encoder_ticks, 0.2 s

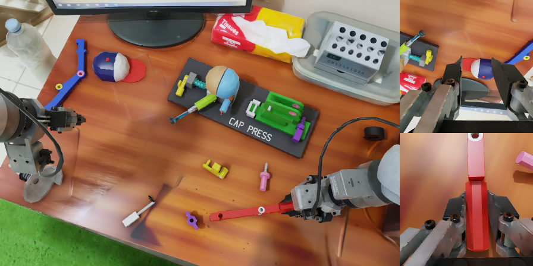R joints 39 47 -105 90 39 9 -48, 387 -135 21, -23 45 -86, 89 45 -1, 20. L joints 122 3 -94 -130 22 -30 67, 385 292 208, 37 -8 -93, -19 97 -16, 30. Camera 240 4 842, 29 10 -95, 32 -95 0
2486,2585,851,3066,2489,2148,1501,20,3437,2081,980,568,2302,1712,2812,30

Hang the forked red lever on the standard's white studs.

2551,2555,859,3109,2510,2125,1457,0,3437,2081,980,568,2302,1712,2812,31
